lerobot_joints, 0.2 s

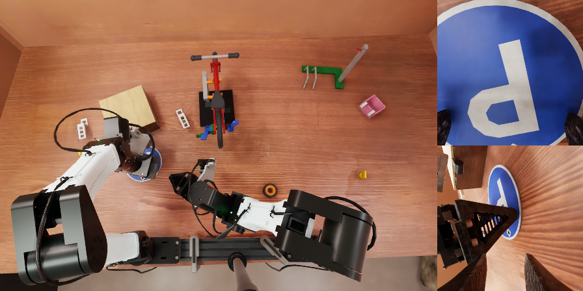R joints 69 108 39 41 8 95, 196 164 65, 47 75 -47, -26 -39 -88, 30. L joints 9 92 42 -36 2 21, 248 283 17, 9 -2 -100, -21 -98 0, 88. Camera 60 23 786, 32 2 -95, -1 -100 -2
{"right_j1.pos": 68.6, "right_j2.pos": 108.4, "right_j3.pos": 38.9, "right_j4.pos": 41.1, "right_j5.pos": 8.4, "right_j6.pos": 95.3, "right_grip.pos": 33, "left_j1.pos": 8.8, "left_j2.pos": 91.9, "left_j3.pos": 41.8, "left_j4.pos": -35.8, "left_j5.pos": 2.2, "left_j6.pos": 21.2, "left_grip.pos": 95}

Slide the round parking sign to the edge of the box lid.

{"right_j1.pos": 68.6, "right_j2.pos": 108.4, "right_j3.pos": 38.9, "right_j4.pos": 41.1, "right_j5.pos": 8.4, "right_j6.pos": 95.3, "right_grip.pos": 32, "left_j1.pos": 7.1, "left_j2.pos": 93.0, "left_j3.pos": 42.3, "left_j4.pos": -39.4, "left_j5.pos": 0.6, "left_j6.pos": 10.7, "left_grip.pos": 96}
